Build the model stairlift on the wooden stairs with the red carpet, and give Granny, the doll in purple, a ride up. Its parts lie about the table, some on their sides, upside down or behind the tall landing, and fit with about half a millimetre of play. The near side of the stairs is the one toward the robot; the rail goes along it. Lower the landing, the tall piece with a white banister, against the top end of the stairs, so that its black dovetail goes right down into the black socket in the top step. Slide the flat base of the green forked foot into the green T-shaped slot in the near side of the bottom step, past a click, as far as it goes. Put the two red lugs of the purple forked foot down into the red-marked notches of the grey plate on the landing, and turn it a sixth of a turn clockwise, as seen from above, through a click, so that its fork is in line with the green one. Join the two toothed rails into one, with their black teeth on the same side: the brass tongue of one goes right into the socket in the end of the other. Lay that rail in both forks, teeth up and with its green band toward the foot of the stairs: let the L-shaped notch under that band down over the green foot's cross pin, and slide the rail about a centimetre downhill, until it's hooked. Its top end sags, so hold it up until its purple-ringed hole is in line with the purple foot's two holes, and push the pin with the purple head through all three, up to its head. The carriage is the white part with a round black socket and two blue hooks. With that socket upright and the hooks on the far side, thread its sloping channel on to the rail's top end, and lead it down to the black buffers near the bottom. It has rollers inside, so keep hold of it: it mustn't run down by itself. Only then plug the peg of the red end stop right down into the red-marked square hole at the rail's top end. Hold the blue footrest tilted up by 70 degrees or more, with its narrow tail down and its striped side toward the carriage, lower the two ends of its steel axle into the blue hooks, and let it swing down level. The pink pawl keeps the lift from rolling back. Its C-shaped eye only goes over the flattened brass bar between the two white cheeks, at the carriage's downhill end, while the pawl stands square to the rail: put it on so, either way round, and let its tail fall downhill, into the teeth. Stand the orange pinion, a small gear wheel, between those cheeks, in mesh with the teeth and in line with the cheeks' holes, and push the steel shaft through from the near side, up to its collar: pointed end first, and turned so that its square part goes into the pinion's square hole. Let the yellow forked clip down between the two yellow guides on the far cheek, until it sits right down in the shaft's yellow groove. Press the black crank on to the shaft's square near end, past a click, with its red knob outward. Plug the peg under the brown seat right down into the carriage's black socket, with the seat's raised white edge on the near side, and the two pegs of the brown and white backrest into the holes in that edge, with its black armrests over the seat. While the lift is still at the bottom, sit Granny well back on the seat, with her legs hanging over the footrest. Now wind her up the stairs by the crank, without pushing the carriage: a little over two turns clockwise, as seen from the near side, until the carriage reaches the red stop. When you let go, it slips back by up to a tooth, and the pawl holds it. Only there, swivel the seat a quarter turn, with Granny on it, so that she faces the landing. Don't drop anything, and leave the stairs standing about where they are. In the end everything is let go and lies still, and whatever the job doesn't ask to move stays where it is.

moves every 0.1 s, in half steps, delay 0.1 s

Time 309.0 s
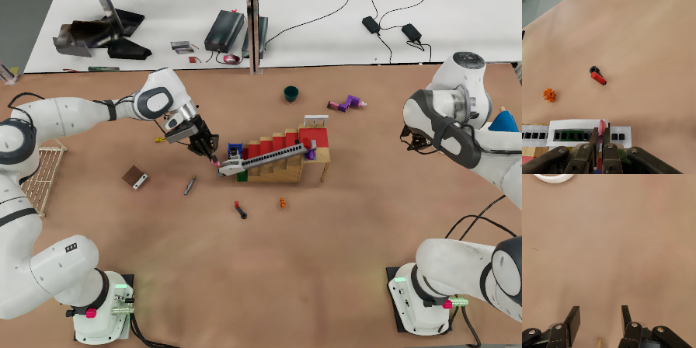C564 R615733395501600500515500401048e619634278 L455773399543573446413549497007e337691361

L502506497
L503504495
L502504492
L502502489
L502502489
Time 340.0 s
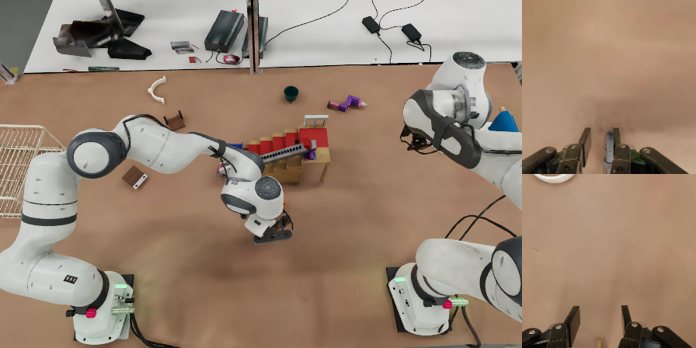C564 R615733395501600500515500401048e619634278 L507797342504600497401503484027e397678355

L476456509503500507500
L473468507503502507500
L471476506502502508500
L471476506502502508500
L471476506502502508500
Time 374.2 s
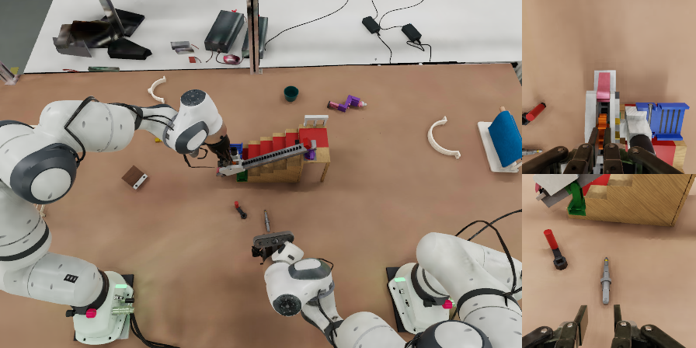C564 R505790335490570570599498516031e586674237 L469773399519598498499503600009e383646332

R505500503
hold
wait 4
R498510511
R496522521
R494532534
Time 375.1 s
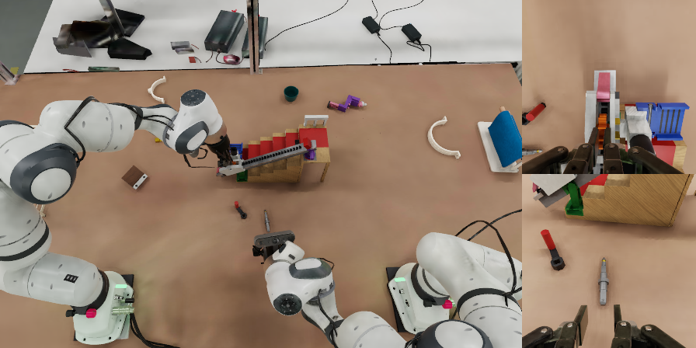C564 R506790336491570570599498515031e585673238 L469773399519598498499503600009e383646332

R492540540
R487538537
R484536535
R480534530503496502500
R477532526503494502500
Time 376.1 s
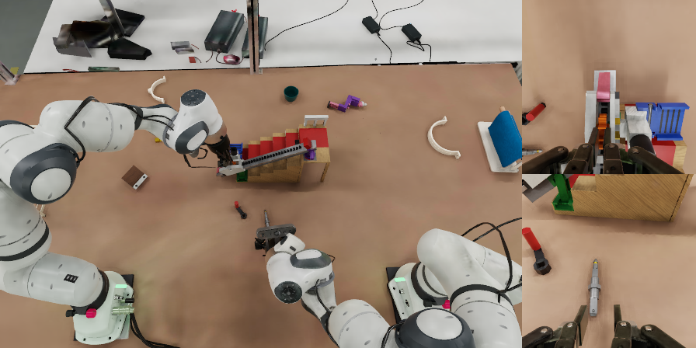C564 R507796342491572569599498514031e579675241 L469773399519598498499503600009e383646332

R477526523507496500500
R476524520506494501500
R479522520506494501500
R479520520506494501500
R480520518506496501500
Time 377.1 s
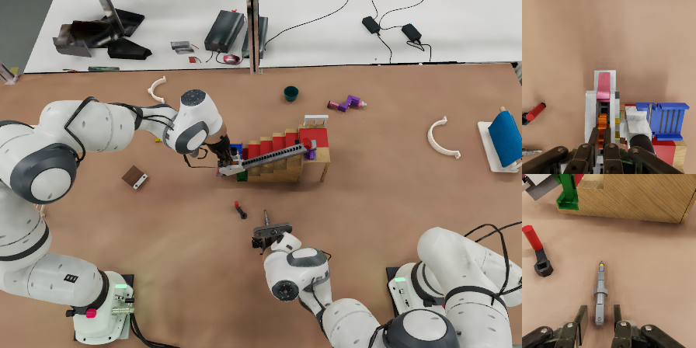C564 R504800346490570571599497517031e575680242 L469773399519598498499503600009e383646332

hold
R501496494
R504496493
R504496493
R504496493
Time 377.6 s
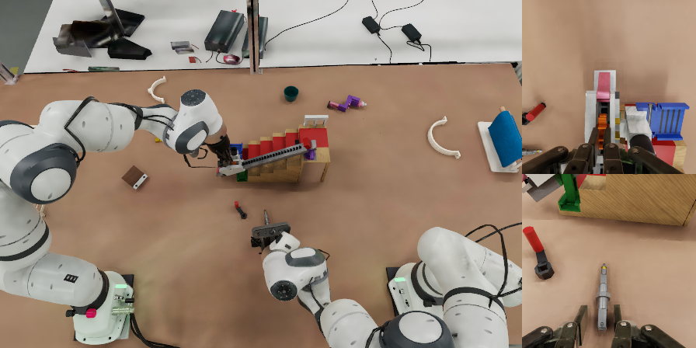C564 R504800346490569571599497517031e574682241 L469773399519598498499503600009e383646332

R504496493
R504496493
R504496493
R504496493
R506496494
R506498494
R508498498
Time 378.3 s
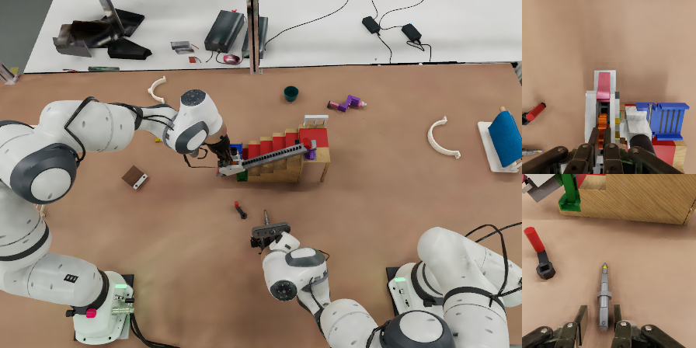C564 R503800345489570571599499516031e575681241 L469773399519598498499503600009e383646332

R510498499
R509498501
R506498501
R503498502
hold
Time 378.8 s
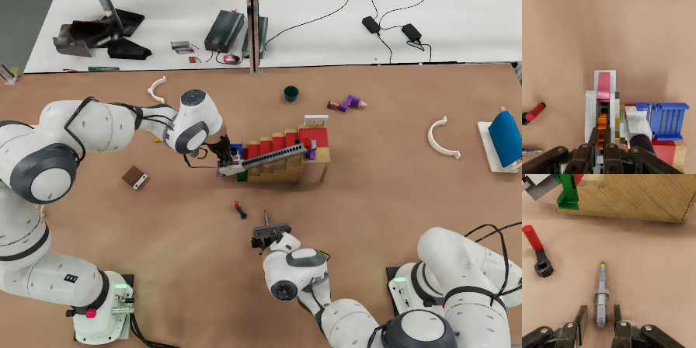C564 R504800345490570570599498516031e575680242 L469773399519598498499503600009e383646332

hold
hold
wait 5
R500500500502500501469
R500500500502500501469
R500500500502500501469
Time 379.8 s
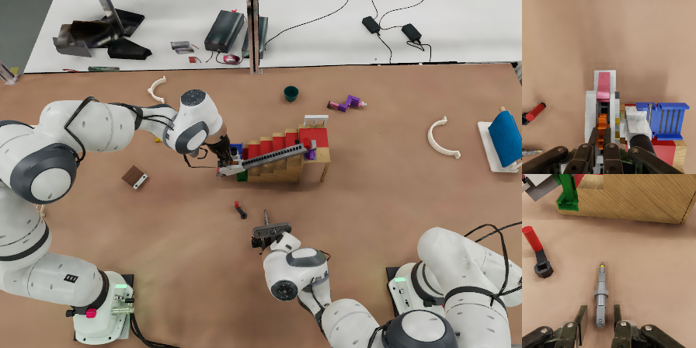C564 R504800345490570570599498516016e575680241 L469773399519598498499503600009e383646332

R499500502502500501484
R501500503502500501491
R500500504502500501491
R498502503502500501491
R498500503
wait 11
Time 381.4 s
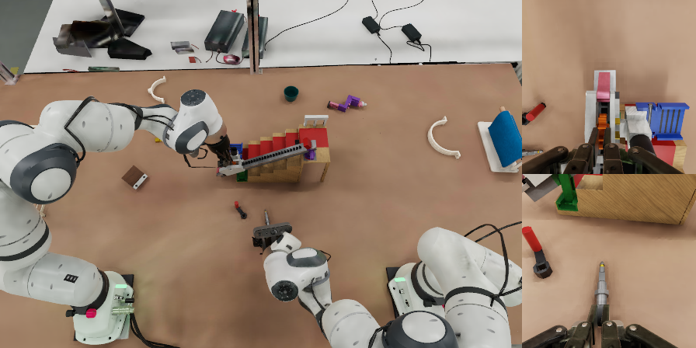C564 R505800345490570571599498516009e575681241 L469773399519598498499503600009e383646332

hold
hold
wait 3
R498496499
R498490499
R498482499
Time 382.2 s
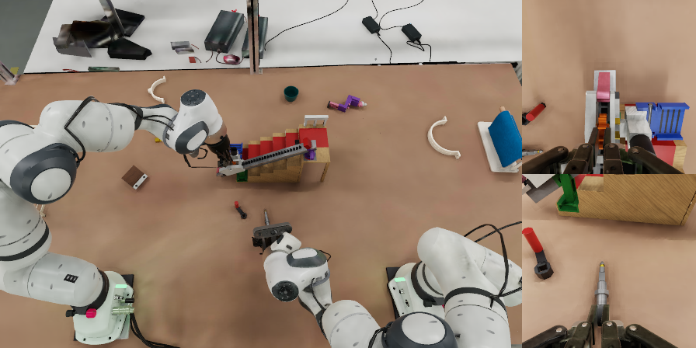C564 R504799346490569571599498516009e576681241 L469773399519598498499503600009e383646332

R501476498
R504470498
R509466496
R515464495496502495491
R519462493494502494491
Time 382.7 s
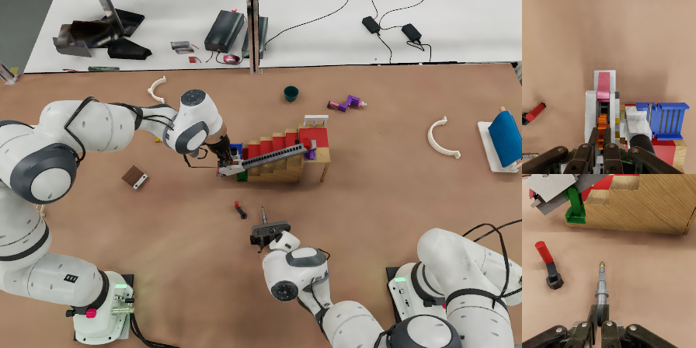C564 R502794346487568573599501516009e577680240 L469773399519598498499503600009e383646332

R513460494492502493491
R507458497490502494491
R487462511489504495491
R467468524487506499491
R448474536486508501491
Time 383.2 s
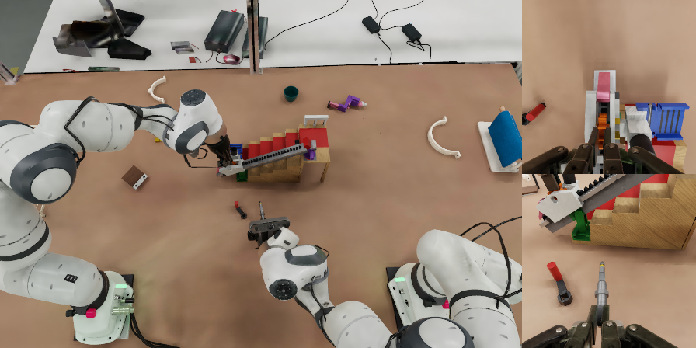C564 R499786348487566574599503515009e579678240 L469773399519598498499503600009e383646332

R433478546485510502491
R434482547486510501491
R431484547485512502491
R428486545484512504491
R433492537484510504491
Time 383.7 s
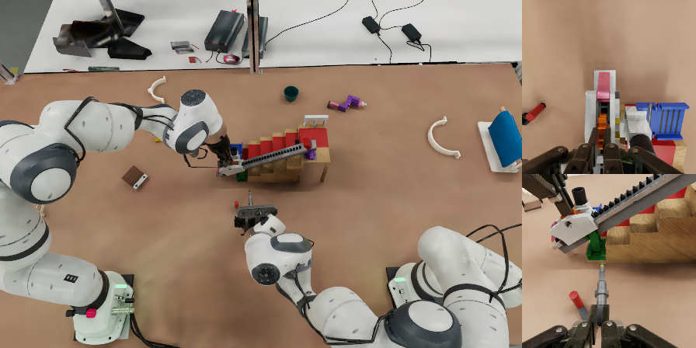C564 R487779358487567573599509509009e572677247 L469773399519598498499503600009e383646332

R430490542485510505491
R432490543485510505492
R446490535486510503491
R451492538489508503491
R458492538490506501492
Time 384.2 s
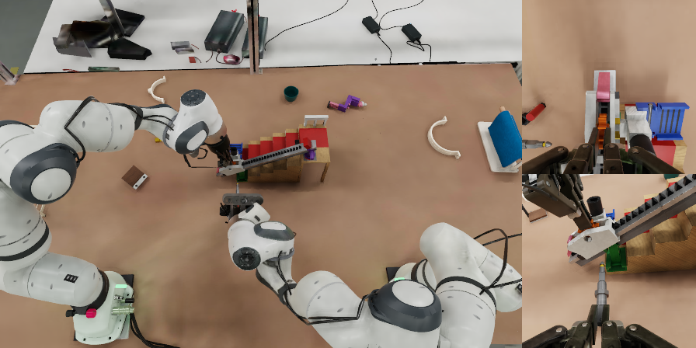C564 R476777364488569572599515503009e566678255 L469773399519598498499503600009e383646332

R462494535490506501491
R472496530491504499491
R479496531494502499492
R485496533495502497492e483500532
R486498534495502497492
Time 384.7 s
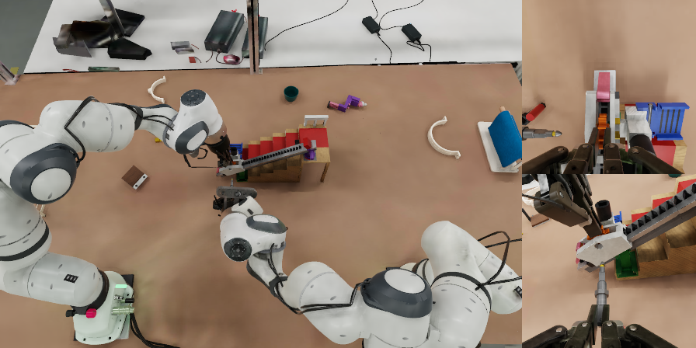C564 R472776368488570571599517501009e563678260 L469773399519598498499503600009e383646332

R488498535495502497492
R487498532
R489500533
R491498534
R491498534
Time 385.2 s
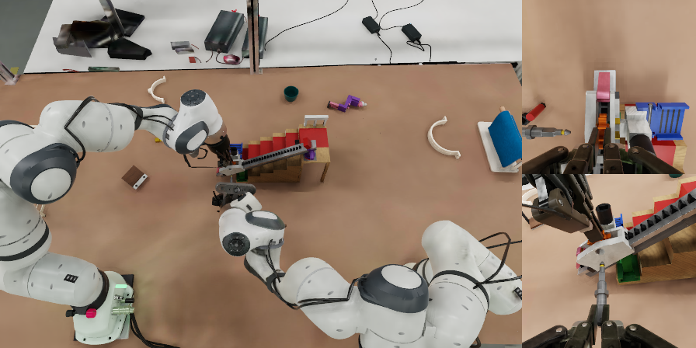C564 R471776371488570570599517500009e562679262 L469773399519598498499503600009e383646332

R491498530
R491498523
R490498520
R490498517
R492498516
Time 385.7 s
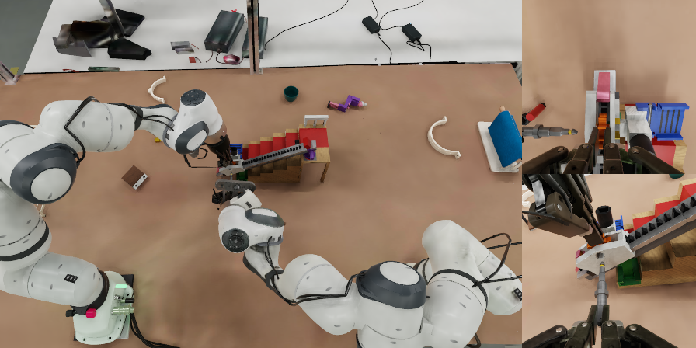C564 R471776373489570570599516500009e561679263 L469773399519598498499503600009e383646332

R495498511
R499498506
hold
R501500494
R502500492
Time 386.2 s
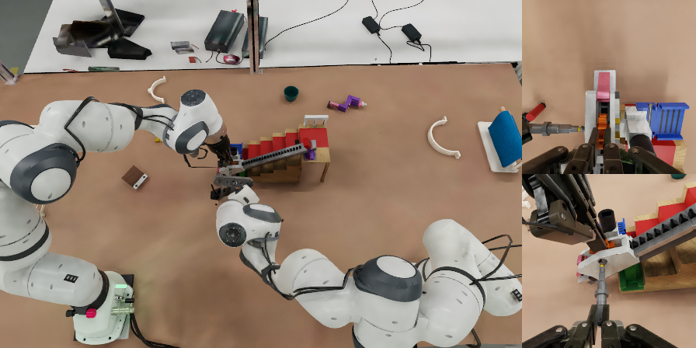C564 R470776375489571569599515500009e560679266 L469773399519598498499503600009e383646332

R503498495
R503496495
R504496498
R504496498
R504496498
R504496498
R504496498
R504496498
R504496498
R504498498
R504498498
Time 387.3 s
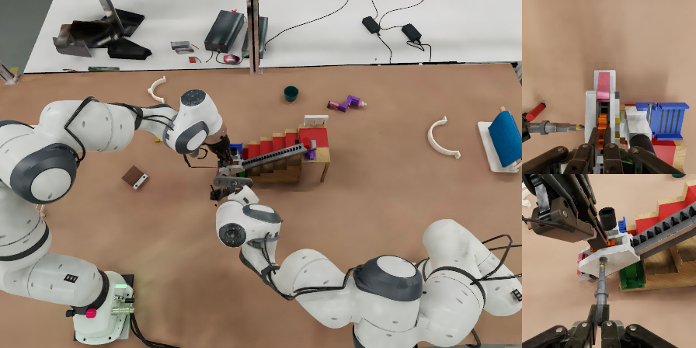C564 R469776375489571569599515500009e560679266 L469773399519598498499503600009e383646332

R505500499
R505500499
R504500500
hold
hold
hold
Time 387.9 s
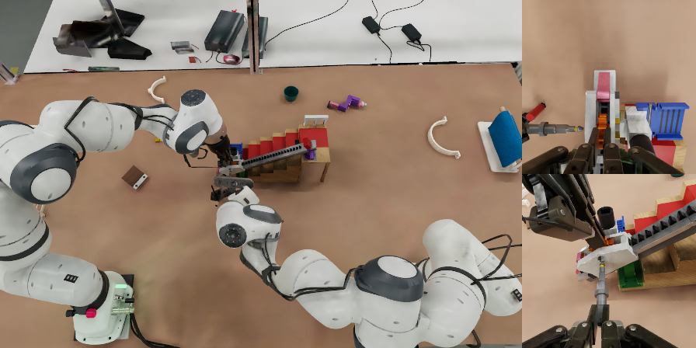C564 R470776375490572569599515499009e560678266 L469773399519598498499503600009e383646332

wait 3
R499498506501500498492
R500496512499500497492
R500496516
R497498520
R497502520
R496504521
R494504517
R493504515
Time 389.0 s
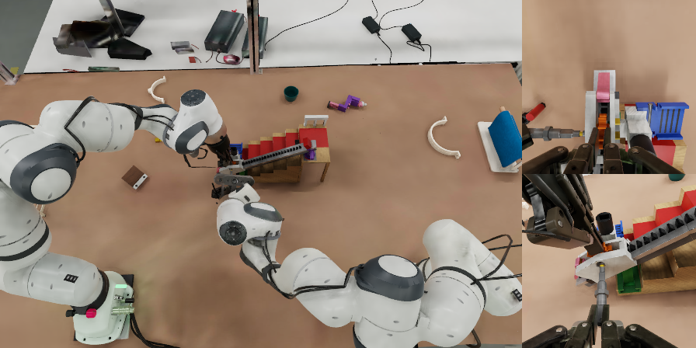C564 R471775376490571569599514499009e560678266 L469773399519598498499503600009e383646332

R493504515
R493504515
R493504515
R493504515
R492504514
R492504509
R492504502
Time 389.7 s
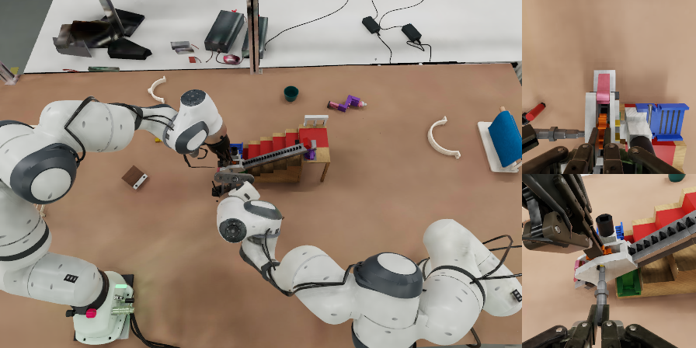C564 R471775378491572569599514499009e559678267 L469773399519598498499503600009e383646332

R492502493
R496502491
R498502492
R500500493
R502500497
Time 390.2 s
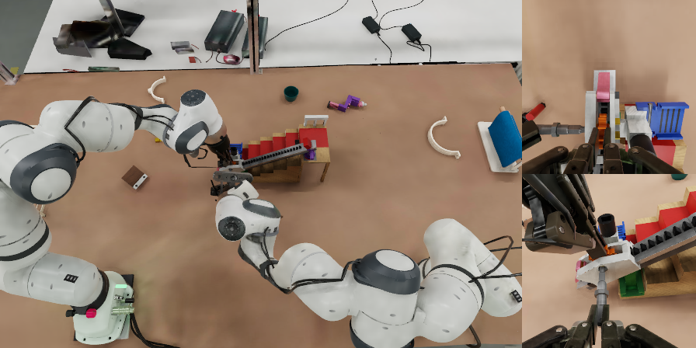C564 R470776378490572569599514499009e559678269 L469773399519598498499503600009e383646332

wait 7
R502498501
R502498504
R503498507
R503498507
R502498508
R503498511
R502498513
R503498518
R503498523
R503498525
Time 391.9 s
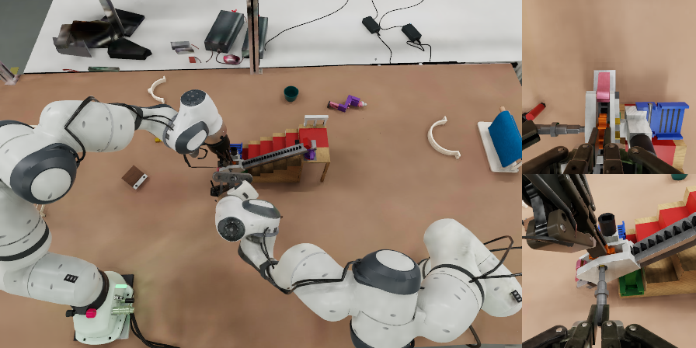C564 R470776378491572569599514499009e559678269 L469773399519598498499503600009e383646332

R501498526
R498498522
R498500522
R498500522
R499500525
R499500525
R500500523
R500500523
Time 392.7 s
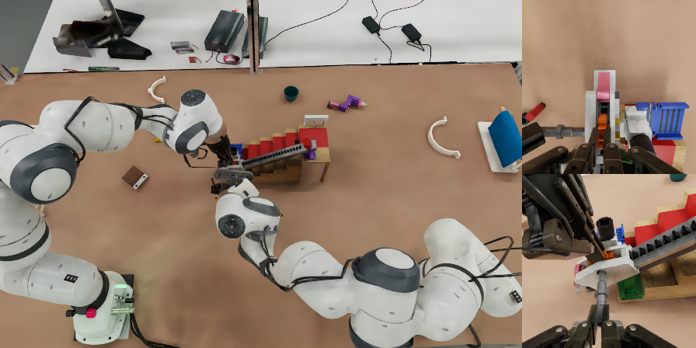C564 R470775380491572569599514499009e559678270 L469773399519598498499503600009e383646332

R499502521
R500502519
R500502516
R499502509
hold
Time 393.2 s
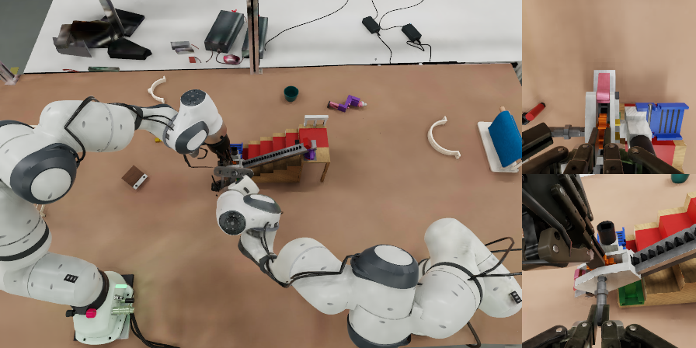C564 R470775383490572569599514499009e558678271 L469773399519598498499503600009e383646332

hold
hold
hold
L498500499500500500514
L500500500500500500513
L500498500500500500513
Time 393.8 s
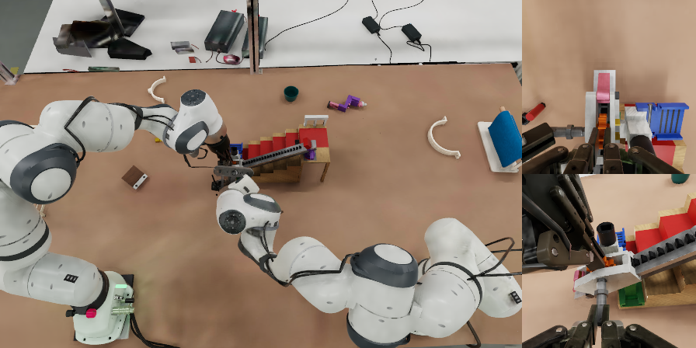C564 R470775383490572569599514499009e558678271 L469773399519598498499503600016e383646332

L500496500500500500506
L499488502
L499482502
L496470502
L493458503
L490442505
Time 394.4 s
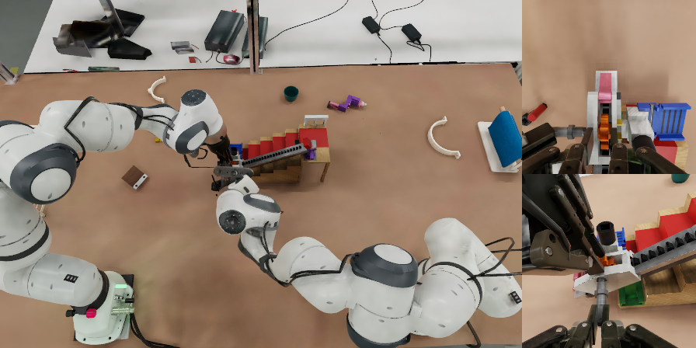C564 R470776383490572569599514499009e558678271 L469773398519598497499503600022e383646331

L485430505
L488440504
L490454501
L494470499
L497482498
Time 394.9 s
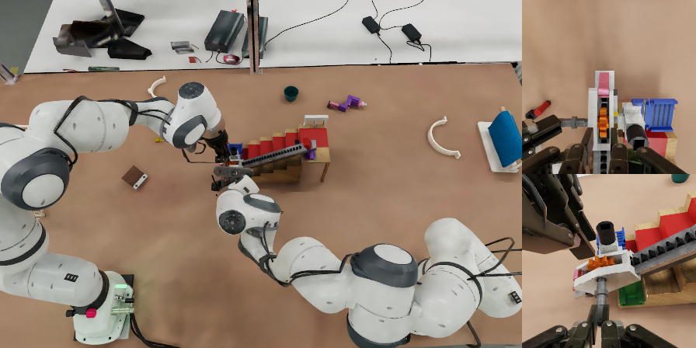C564 R470776383490572569599514499009e558678271 L468766399517598498498502600022e382643328

L497486498
L497486498
L497486498
L494488499
L495492497
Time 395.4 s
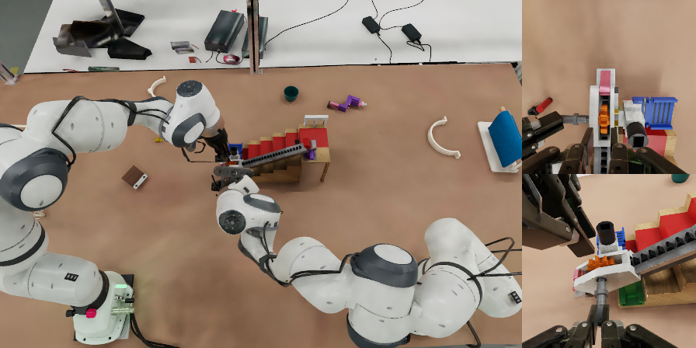C564 R470776383490572569599514499009e558678271 L468764399519598497498503600022e381643327

L497496498
L498500496
L499502497
hold
hold
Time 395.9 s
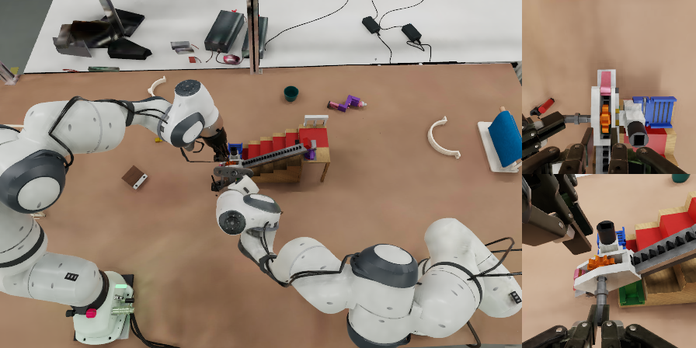C564 R470776382490572569599514499009e558678271 L467763399519598497499503600022e381642326

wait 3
R500498500
R499498502
R501498503
R500500504
R500500507
R500500507
R501500510
R501500514
R501500517
R500500516
R500500516
R501500514
R501502514
R501502514
R499502513
R499502509
R498502503
R497502498
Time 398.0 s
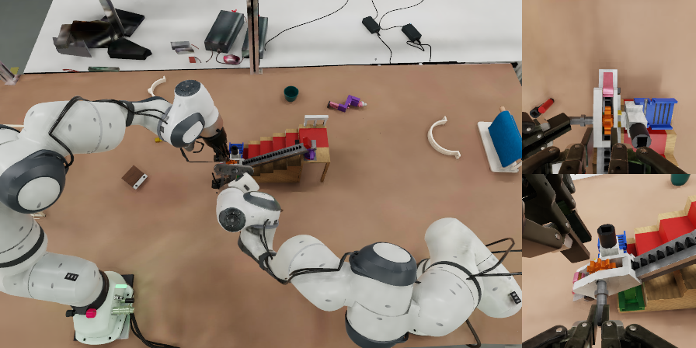C564 R471775385491572569599514499009e557679272 L467763399519598498499503600022e381642326

R497502498
R497502498
R497502498
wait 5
R499498506497504501492
R498496515495506501492
R499496518495506501492
R500496519496504500492
R504496521
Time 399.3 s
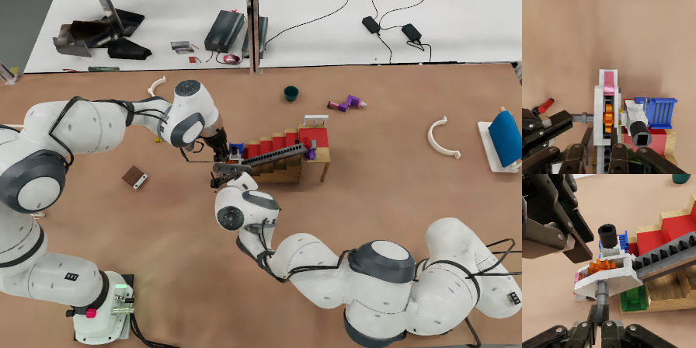C564 R469776385491572569599514498009e557679274 L467763399519598498499503600022e381642326

R504496524
R507494527
R510494534500504500492
R509492536
R507492527
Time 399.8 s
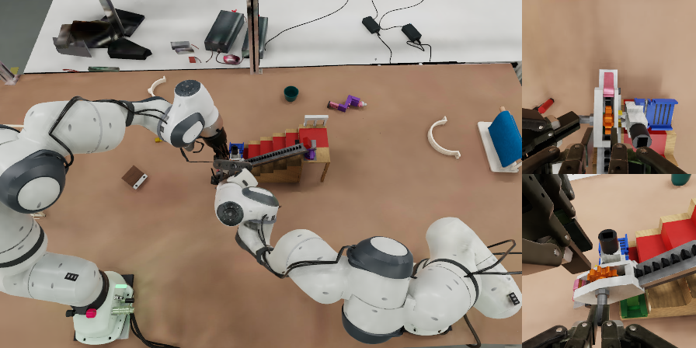C564 R469776388491573568599514497009e556679275 L467763399519598498499503600022e381642326

R511492525
R512492523
R512492523
R512492523
R512492523
R512492523
R512492523
R510492518
R509494512
R508496507
R506496501498502499492
R505496499
R505496499
R505496499
R505496499
R505496499
R505496499
R505496499
R504496500
R504496500
R504496500
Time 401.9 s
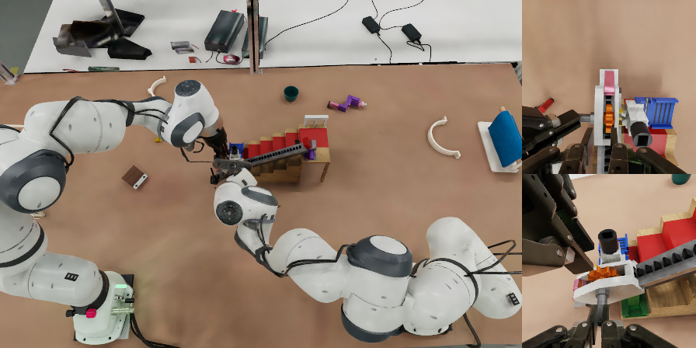C564 R469776388492573568599514497009e556679276 L467764399519598498499503600022e381642326

R504498500
R504498500
R504498500
R503498499
hold
hold
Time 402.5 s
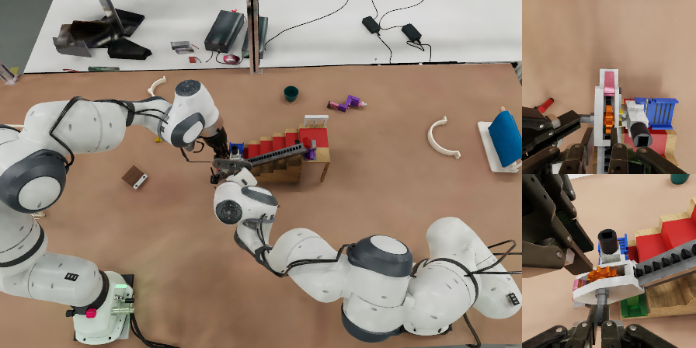C564 R470775388492573568599514496009e556679276 L467764399519598498499503600022e381642326

hold
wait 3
R503500499500500500518 L489484503500504500516
R500500500500500500518 L480466506503508499516
R501498498500500500518 L457468516505524499516
R500500496500500500509 L433474522507536500500
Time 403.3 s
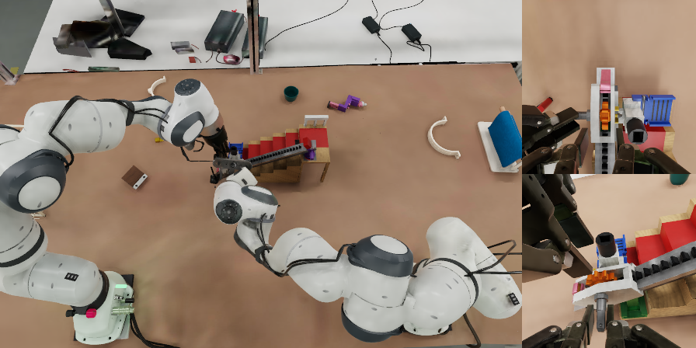C564 R470775389492573568599514496022e556679276 L468763400520598498501502600036e381642326

R501498487 L417484522509544501500
R500496481 L411492519510548503500
R502486473 L418496511510550503500
R503478464 L422500504510552503500
R506470455 L427500500512552503500
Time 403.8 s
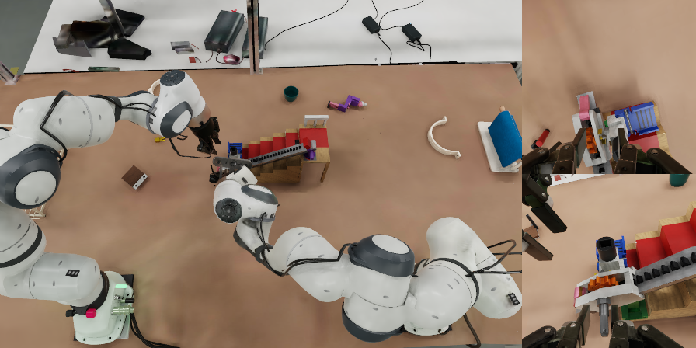C564 R469773388492573568599514496026e557677275 L455763408521598499532495594038e377642327

R508466449 L430502500512552503500
R512462446 L432502501512552503500
R513460444 L432500503512552503500
R514452438 L434500504513552501500
R515446432 L436502505515552502500
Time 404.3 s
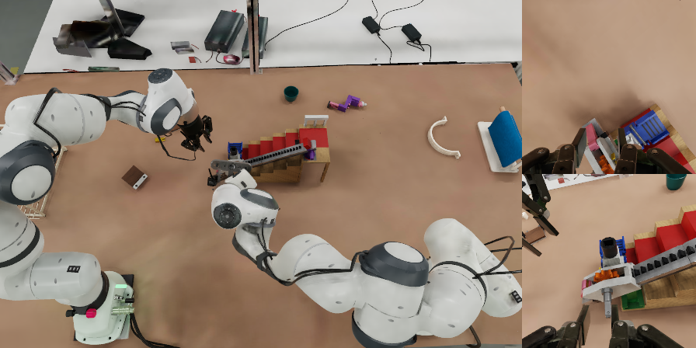C564 R470765381492573568599514496026e562672270 L446765412521598498562489578038e374642328

R523434432499498497500 L440502503514550504500
R528428435 L445502502512546503500
R530434446498498496500 L453500500512538503500
R544434466495496497500 L455500501511536505500
R553432486494494494500 L455502501511536505500
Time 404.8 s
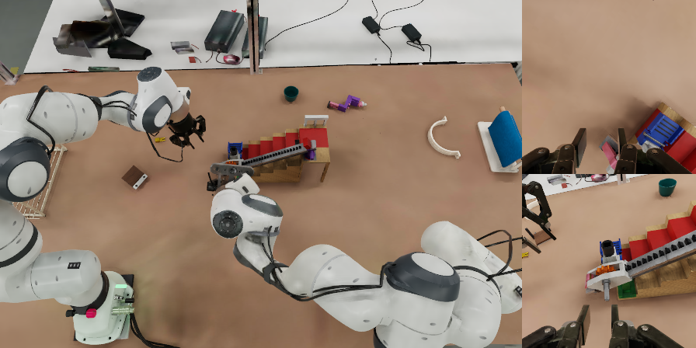C564 R472753372492574567599514496026e569665264 L439766415521598498579484559038e371642328

R562430498492494493500e564432506 L454502503511536505500
R566432507491494495500 L454504503511536505500
R565434512490492494500 L453504504511536505500
R563438512490492494500 L455506505511538505500
R563442515490492494500 L456506504512538503500
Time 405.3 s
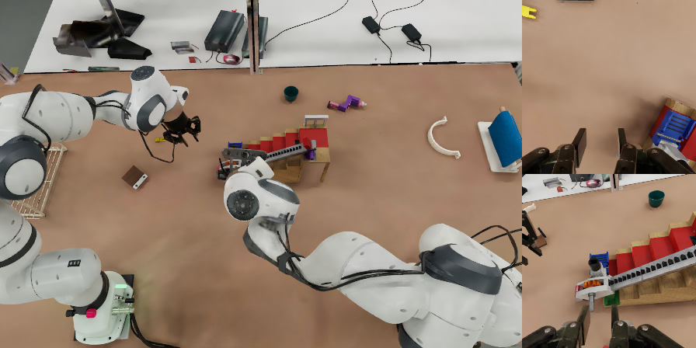C564 R484738376494578563599510498026e580653267 L433767417520598499591481538038e369642329

R563444515490490494500 L457508505512538503500
R561444516489490495500 L457510505511536505500
R564452518487490494500 L459510506511538505500
R565456521487490494500 L461510507511538505500
R564462522487488494500 L463510508511538502500
